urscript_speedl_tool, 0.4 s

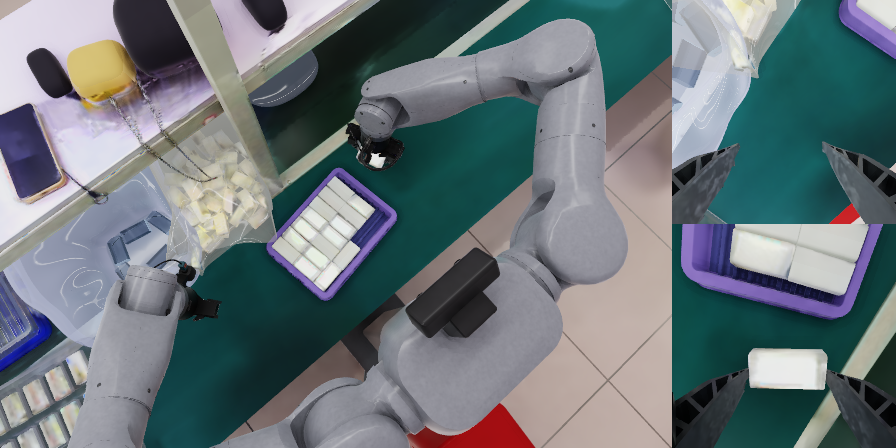R 94 1006 423, 0 100 0, -89 0 45, 68. L -306 957 41, 0 100 0, 98 0 -19, 82. Camera 1089, 0 97 23, 100 0 0

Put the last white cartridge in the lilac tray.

speedl(in_tool([0.149, -0.027, 0.025, -0.17, 0.08, -1.20]), a=5) # right
rq_move(80) # right
speedl(in_tool([0.000, 0.000, 0.000, 0.00, 0.00, 0.00]), a=5) # left
rq_move(1) # left
